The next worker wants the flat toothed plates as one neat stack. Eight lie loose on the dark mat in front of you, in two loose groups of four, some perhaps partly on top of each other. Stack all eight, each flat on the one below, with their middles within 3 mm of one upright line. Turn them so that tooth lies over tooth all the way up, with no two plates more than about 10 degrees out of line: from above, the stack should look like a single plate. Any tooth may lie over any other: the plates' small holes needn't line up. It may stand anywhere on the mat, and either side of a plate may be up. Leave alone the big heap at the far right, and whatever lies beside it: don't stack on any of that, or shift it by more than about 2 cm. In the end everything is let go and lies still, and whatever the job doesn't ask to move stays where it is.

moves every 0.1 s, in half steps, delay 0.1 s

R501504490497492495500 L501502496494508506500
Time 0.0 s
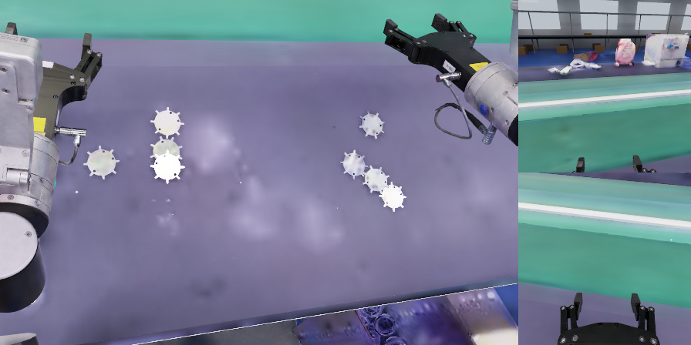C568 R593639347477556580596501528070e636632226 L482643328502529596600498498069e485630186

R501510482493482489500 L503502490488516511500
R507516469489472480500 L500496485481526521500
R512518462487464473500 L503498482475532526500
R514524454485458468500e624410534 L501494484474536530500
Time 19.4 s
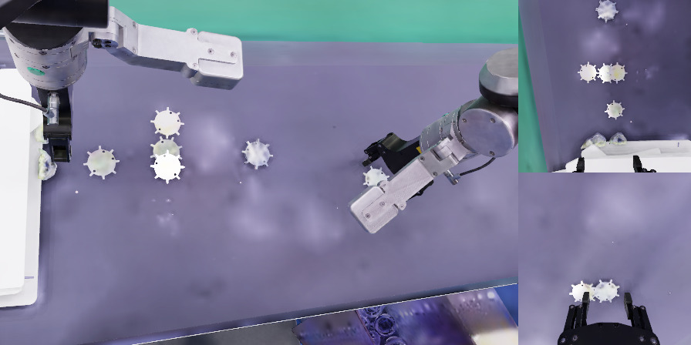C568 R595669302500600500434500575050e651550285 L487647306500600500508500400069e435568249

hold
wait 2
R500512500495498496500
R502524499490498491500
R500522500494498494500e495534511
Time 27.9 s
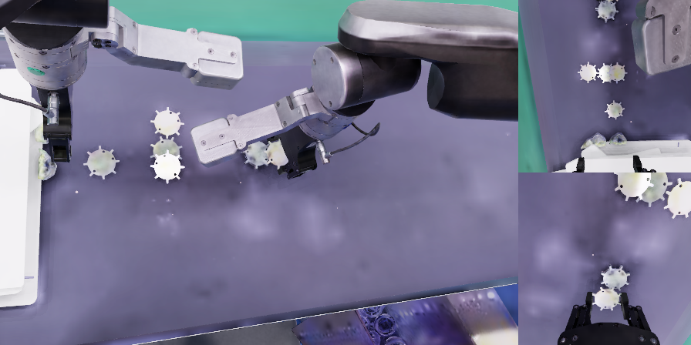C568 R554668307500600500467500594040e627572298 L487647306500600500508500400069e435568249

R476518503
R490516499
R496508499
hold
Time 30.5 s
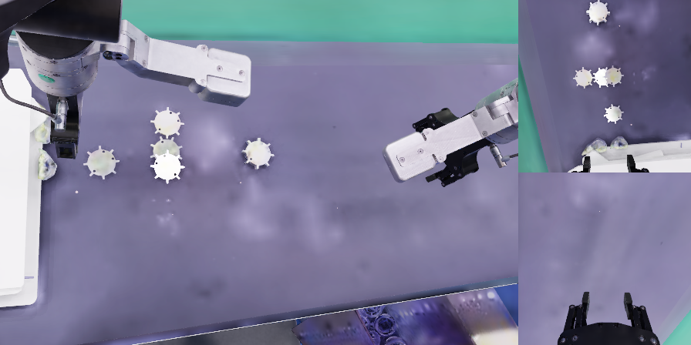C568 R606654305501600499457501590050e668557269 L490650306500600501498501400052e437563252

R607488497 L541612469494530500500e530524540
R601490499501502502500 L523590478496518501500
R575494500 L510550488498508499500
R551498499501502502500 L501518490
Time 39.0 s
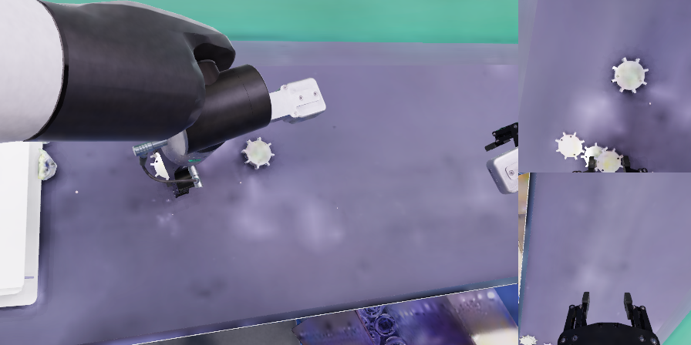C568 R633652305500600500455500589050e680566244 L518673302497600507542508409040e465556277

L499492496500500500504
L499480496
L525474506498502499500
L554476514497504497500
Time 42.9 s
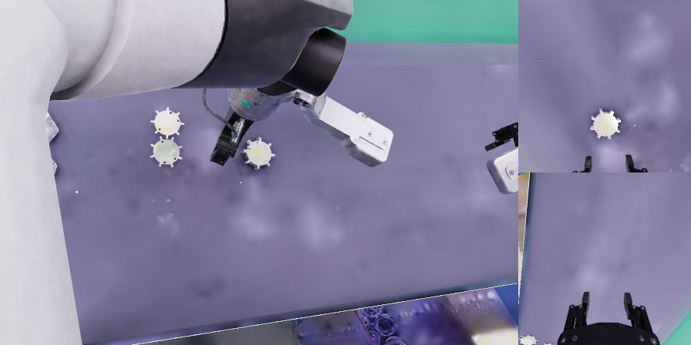C568 R633652305500600500455500589050e680566244 L535668312501600500463500407049e485549282

L450502512499554502500e454512492
L458506508499554498500
L457506510498556499500
L454504513499552502500e461516492
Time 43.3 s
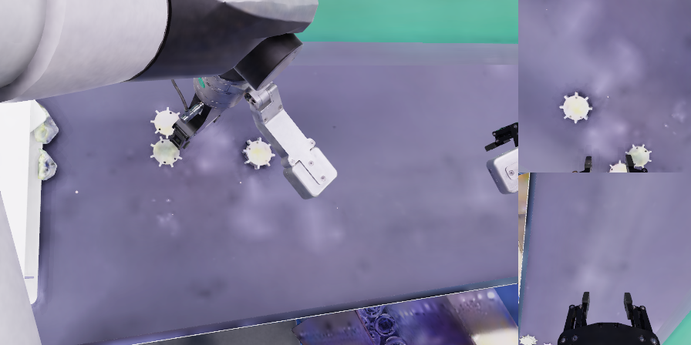C568 R633652305500600500455500589050e680566244 L526669314500600500427500432049e479549281

L455504516502548501500e451526489
L474506504499532498500
L482504503501520498500
L491502503500510500500e480516496
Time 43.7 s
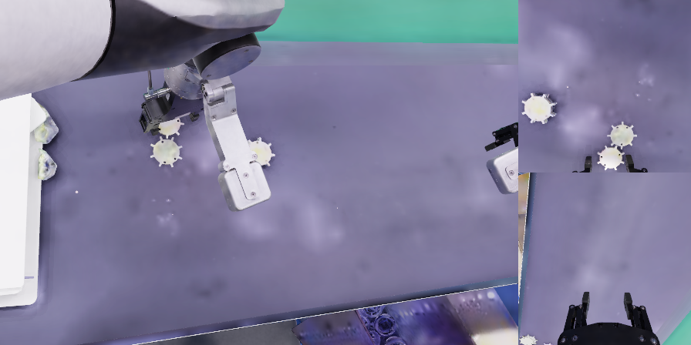C568 R633652305500600500455500589050e680566244 L519670317500600500409500458049e473552279

L493500502e482516497
hold
hold
hold
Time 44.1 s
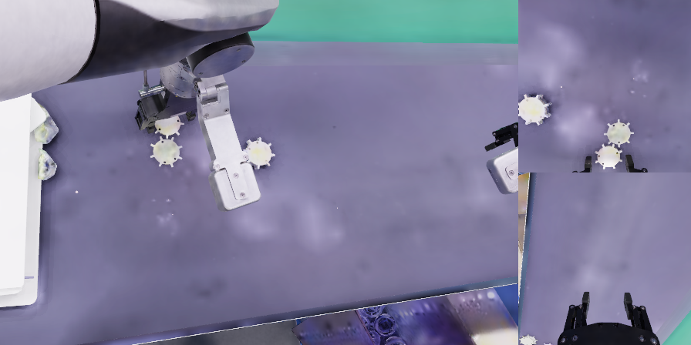C568 R633652305500600500455500589050e680566244 L518670317500600500408500460049e471554279

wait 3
L498512501
L497524503
L498522499e488534498
L501516496e484534497
L505508497499498498484
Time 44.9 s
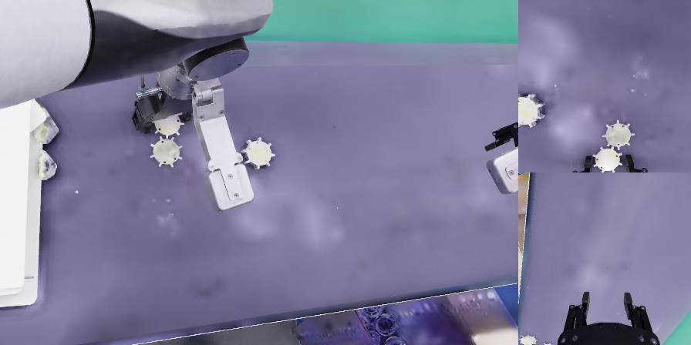C568 R633652305500600500455500589050e680566244 L517673318499600500408499461049e470557279

L502504501501498498484
L501504498500500500489
L501504498500500500494
L501504498500500500494
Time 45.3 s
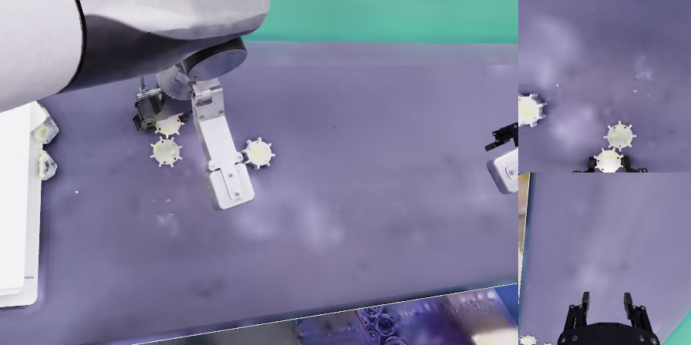C568 R633652305500600500455500589050e680566244 L517674318500600500408500460040e469559279

L501504496500500500494
L501492496500500500504
L501482498
L511478497500484500500
L524482497500470500500
L536486490500456500500e500516500
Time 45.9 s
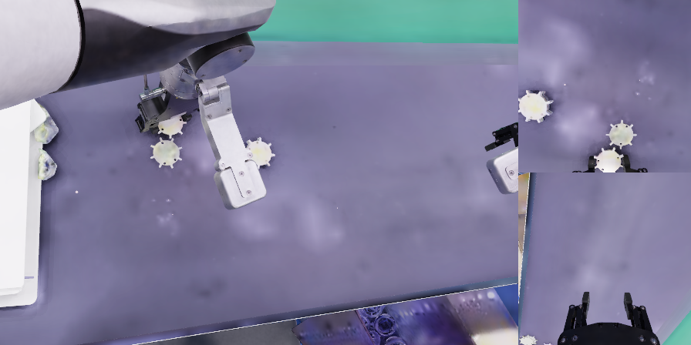C568 R633652305500600500455500589050e680566244 L518671317500600500412499452040e468558279

L546486487500446500500e503522503
L551490482499444498500
L551490484501446498500
L550492482501446498500
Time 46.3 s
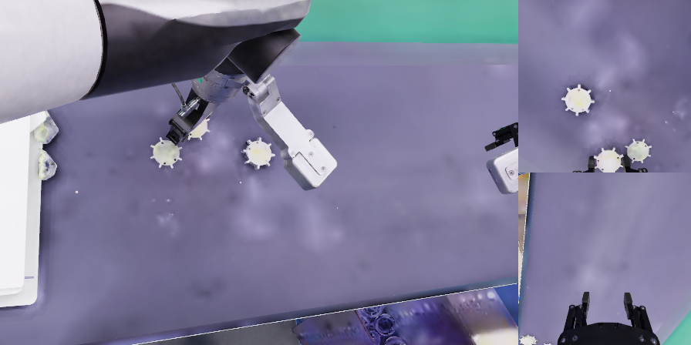C568 R633652305500600500455500589050e680566244 L526668315499600500438500421040e470562279

L550492482500444500500
L551494484498444499500
L553496485499446498500
L549498484501444498500
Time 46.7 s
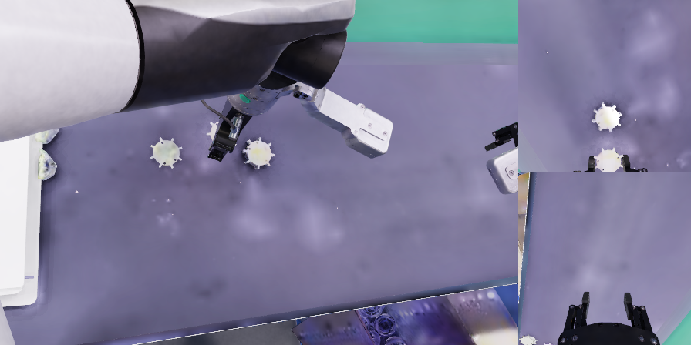C568 R633652305500600500455500589050e680566244 L536667313499600500477500403040e473567280

L550500482500444500500
L550502482498448499500
L548504481497450497500
L526506497503458503500e549450517
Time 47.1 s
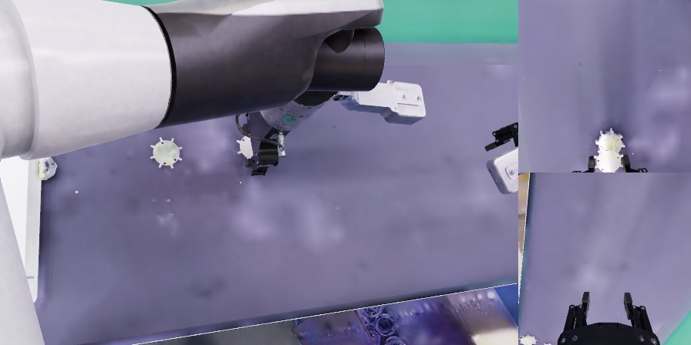C568 R633652305500600500455500589050e680566244 L546667309502600499513498401040e478574281

L516512501503460505500e542472513
L508516500503476505500e533480508
L501518502501492504500
L499508504
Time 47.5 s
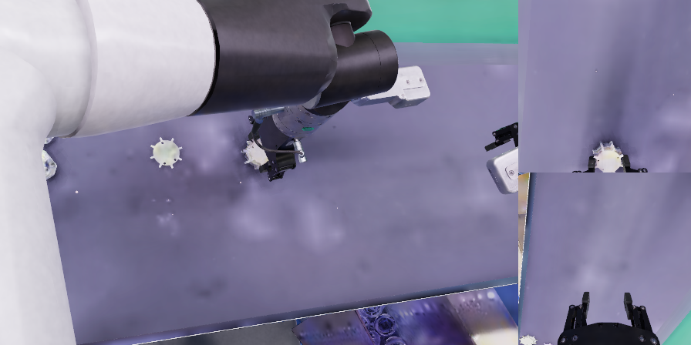C568 R633652305500600500455500589050e680566244 L549669308501600499532499405040e484568283

hold
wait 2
L496500499
L494500498
L496500499
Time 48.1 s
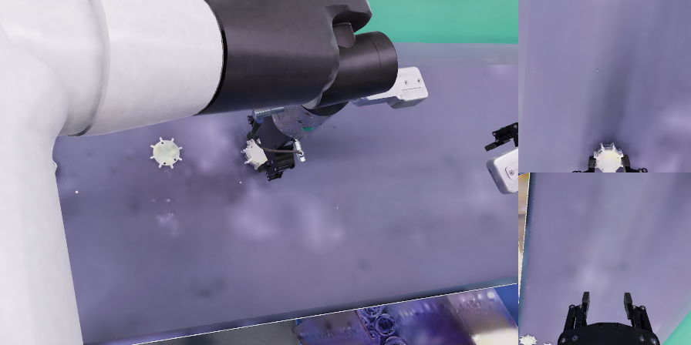C568 R633652305500600500455500589050e680566244 L549670308500600499532499405040e485568283

Le506482502
Le506482502
L497498503
hold
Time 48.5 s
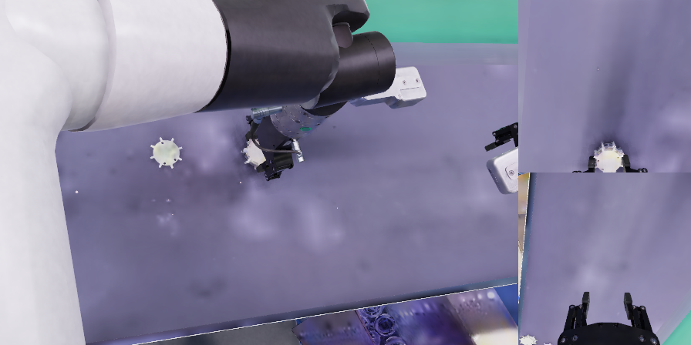C568 R633652305500600500455500589050e680566244 L548670309500600500532500405040e485566284

hold
hold
hold
hold
hold
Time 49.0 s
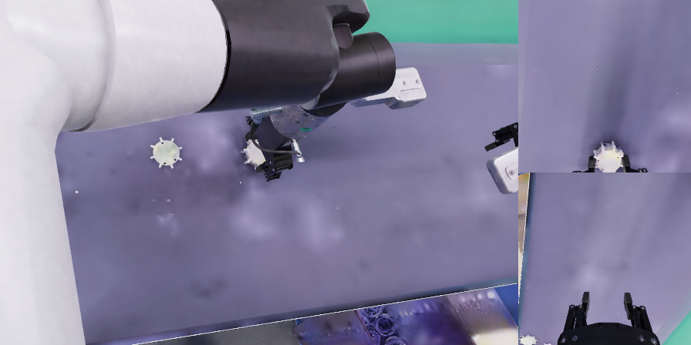C568 R633652305500600500455500589050e680566244 L548670308500600499532499405040e485566284

hold
hold
L500500500500500500514
L500500500500500500510
L500500500500500500506
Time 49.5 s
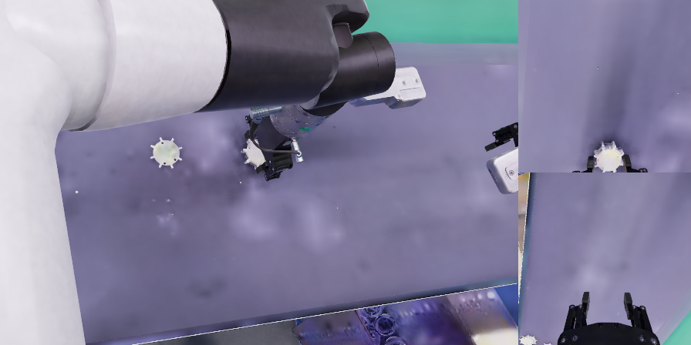C568 R633652305500600500455500589050e680566244 L548670308500600500532500405046e485566284

hold
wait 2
L500492500
L500482500
L473484500502508501500
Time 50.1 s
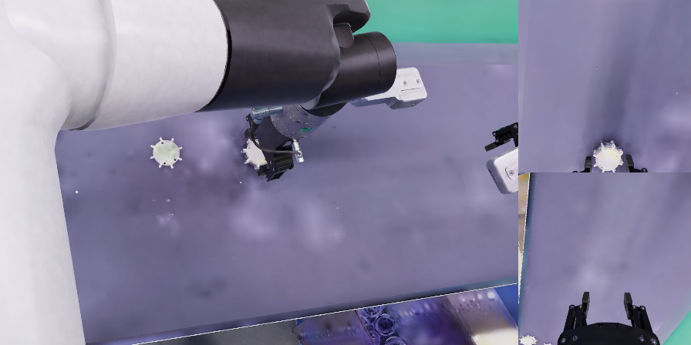C568 R633652305500600500455500589050e680566244 L548669308500600499532499405049e485565283

L448492501502514501500e476442495
L415500499500520500500e464432489
L393500503501528502500
L389506500501526502500
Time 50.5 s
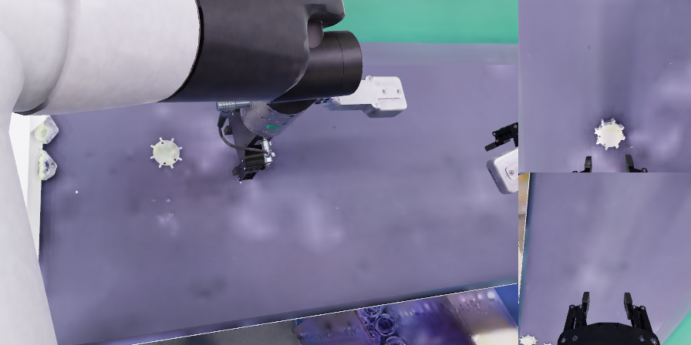C568 R633652305500600500455500589050e680566244 L537668307501600500519500402049e480556282

L401510497499524502500
L426508496499516502500e448500480
L448506499500510500500e451514483
L481506494
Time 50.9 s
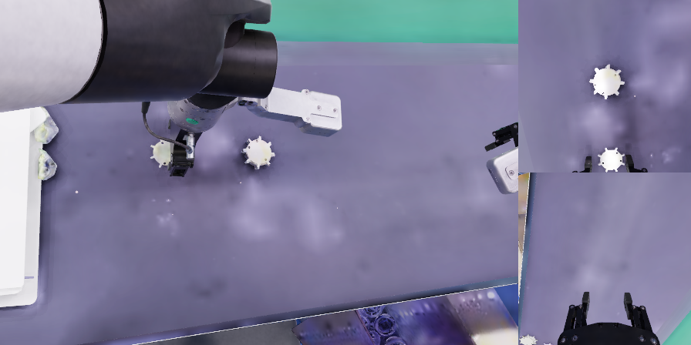C568 R633652305500600500455500589050e680566244 L519670307499600501502501400049e470551278

L494502498
hold
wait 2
L499514498
L497526495
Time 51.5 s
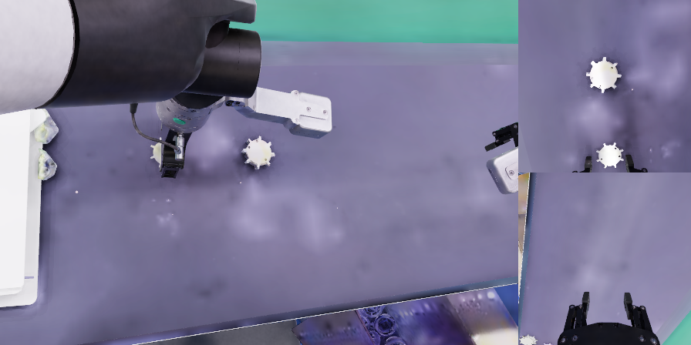C568 R633652305500600500455500589050e680566244 L518670307500600500501500400049e467552277

L497524495
L499516498e488530498
L502506501499500502484e489524496
L502504499500498500484
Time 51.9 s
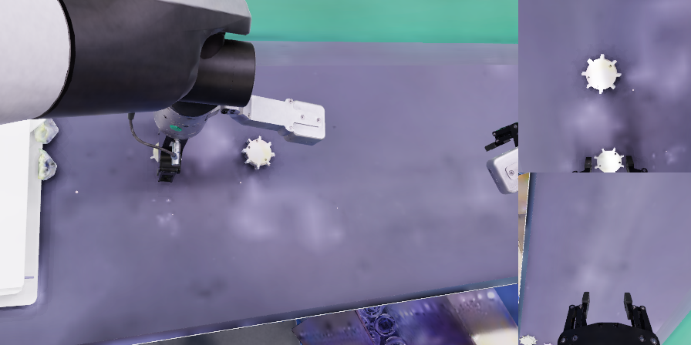C568 R633652305500600500455500589050e680566244 L517674307500600500501500400047e466556277

L500504500500500500489
L500504500500500500494
L500504500500500500494
L498504499500500500494
L498492499500500500504
L500482500
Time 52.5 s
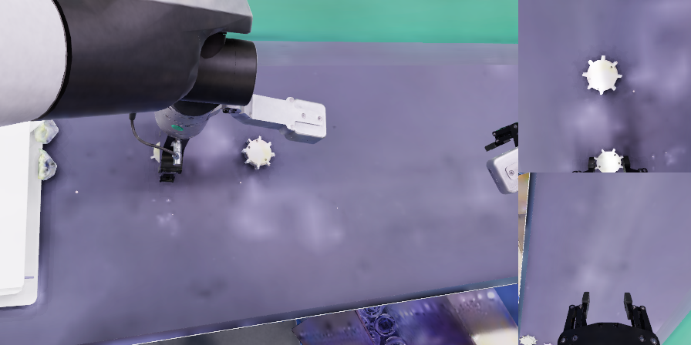C568 R633652305500600500455500589050e680566244 L518674306500600500502500400040e466557277

L526474504502492501500
L555472506502484501500
L589474504501478498500
L605476507501474498500
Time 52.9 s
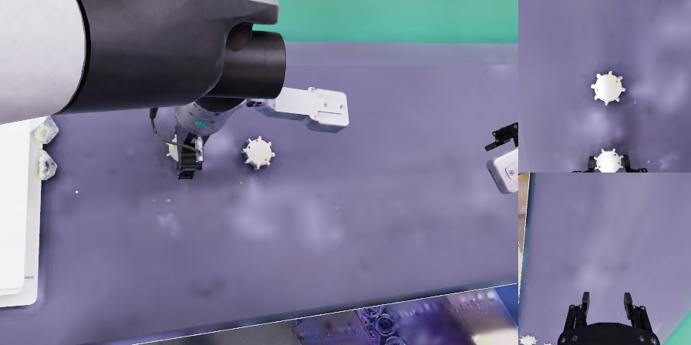C568 R633652305500600500455500589050e680566244 L524669307499600500511500401040e468558278

L607486505499474498500
L603494504499476498500
L577508501499482498500e559530514
L555516498498490499500e549514511
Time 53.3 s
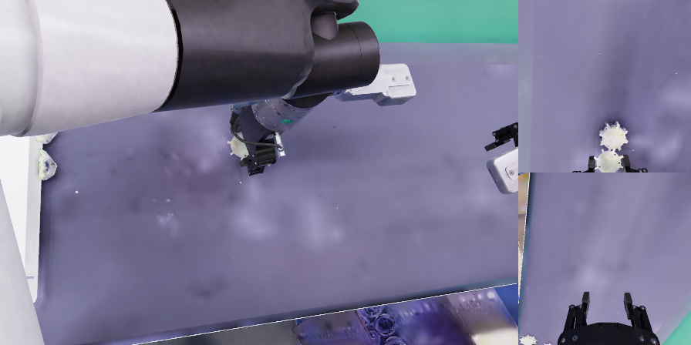C568 R633652305500600500455500589050e680566244 L544666309500600500529500404040e479567282

L520518502
L507516498
L500510500e510486503
L501504498e510484503
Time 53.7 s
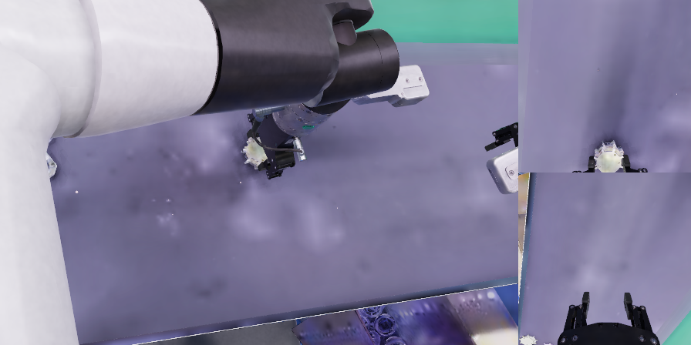C568 R633652305500600500455500589050e680566244 L549669308500600499532499405040e484569283

L499498504
hold
hold
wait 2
L499498502502500501514
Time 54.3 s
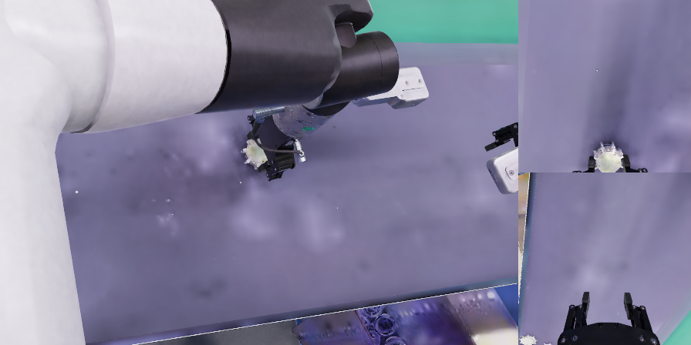C568 R633652305500600500455500589050e680566244 L549670308500600499532500405040e485567284

L499500502500500500510
L501500498500500500506
hold
hold
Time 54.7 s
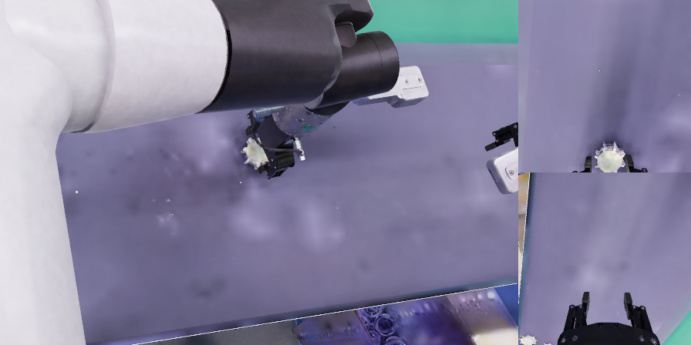C568 R633652305500600500455500589050e680566244 L549670309500600500532501405049e485567284

hold
L499492498
L498482499
L467460492
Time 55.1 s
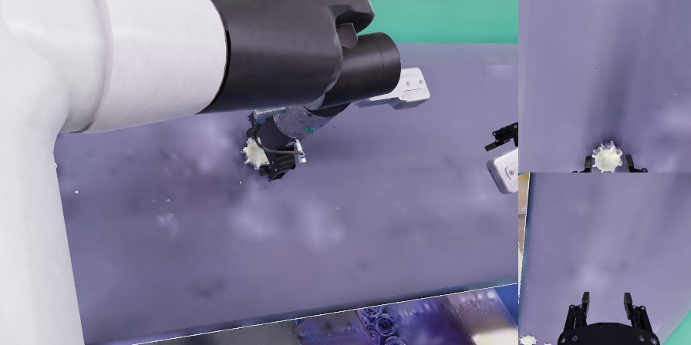C568 R633652305500600500455500589050e680566244 L549669308500600500532500405049e484565283

L434444482e440424486
L403444475e418410473
L384448475
L409470476
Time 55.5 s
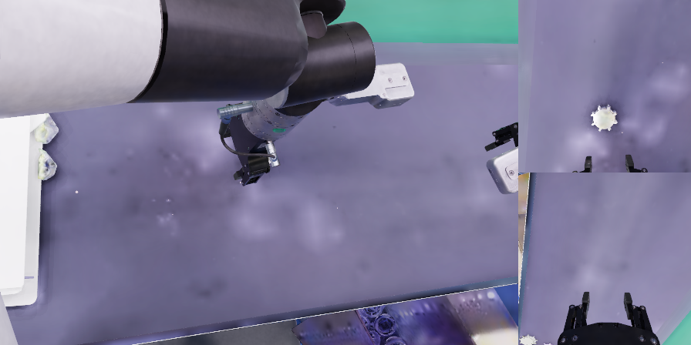C568 R633652305500600500455500589050e680566244 L535659303500600500532500405049e473555280

L440486486
L471496491e487468488
L489498501e506472495
L496498505
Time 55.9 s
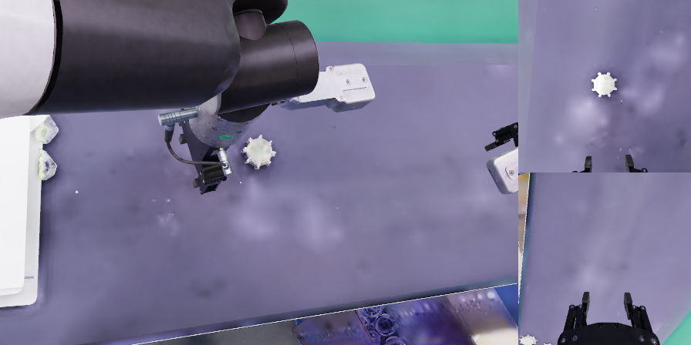C568 R633652305500600500455500589050e680566244 L524656300500600500532500405049e464548275

hold
hold
hold
hold
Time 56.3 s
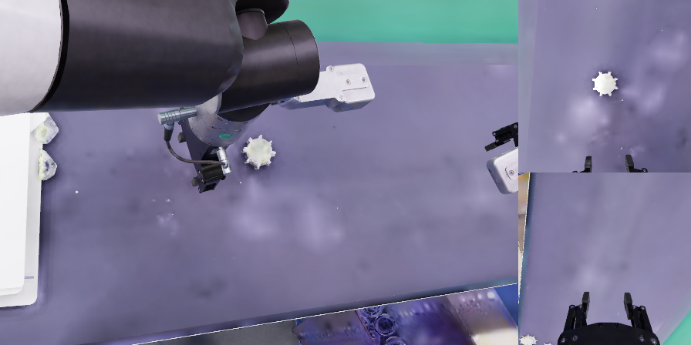C568 R633652305500600500455500589050e680566244 L524656300500600500532500405049e464547275

hold
hold
hold
hold
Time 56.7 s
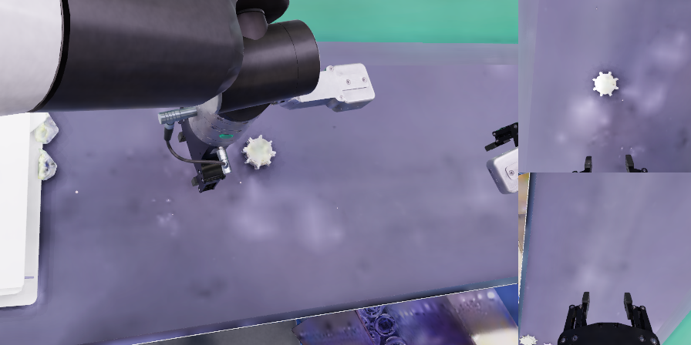C568 R633652305500600500455500589050e680566244 L524656300500600500532500405049e465547275

hold
hold
hold
hold
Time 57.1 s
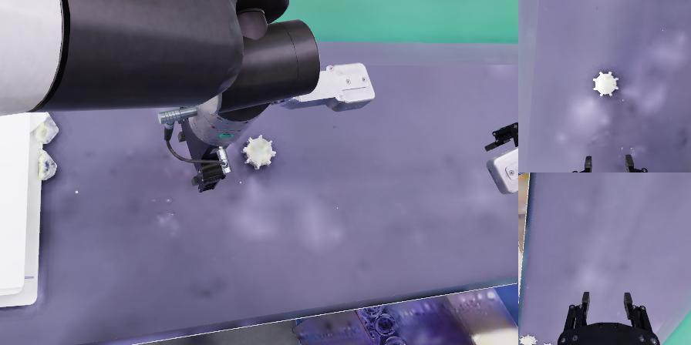C568 R633652305500600500455500589050e680566244 L524656300500600500532500405049e465547275

done
